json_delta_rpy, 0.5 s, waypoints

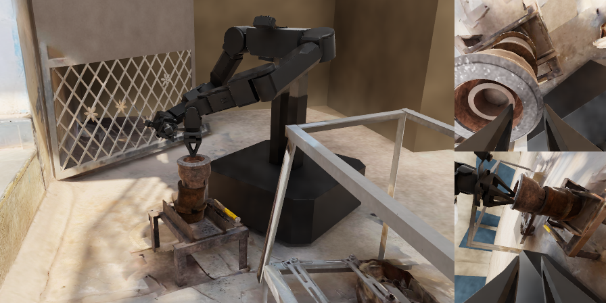R 471 -285 427, 34 91 -24, 28 -34 -90, 25. L 570 -52 441, 0 -1 -100, -72 -70 0, 34. Base. Camera 1593 1041 989, -70 -63 -34, -67 74 0

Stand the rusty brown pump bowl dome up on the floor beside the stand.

{"right": {"rotation": {"roll": 0.1, "pitch": -0.1, "yaw": 0.1}, "grip": 0.24}, "left": {"position": {"x": -3.8, "y": 0.5, "z": -25.3}, "rotation": {"roll": 0.7, "pitch": 0.6, "yaw": 0.4}, "grip": 0.35}, "base": {"forward": 0.0, "left": 0.0, "turn_left": 0.1}}
